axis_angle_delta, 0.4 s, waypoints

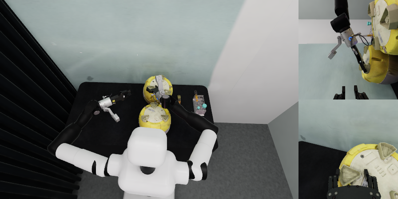R 638 3 235, 80 38 -47, 38 -92 -11, 64. L 515 155 322, 51 -86 1, 1 0 -100, 24. Camera -179 -13 1346, 53 2 -85, 4 -100 0

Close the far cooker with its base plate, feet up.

right position: -1.7 -0.9 2.3; rotation: 0.02 0.31 0.95 0.2; gripper: 6.4
left position: 0.0 0.0 0.0; rotation: -0.83 -0.52 -0.18 0.1
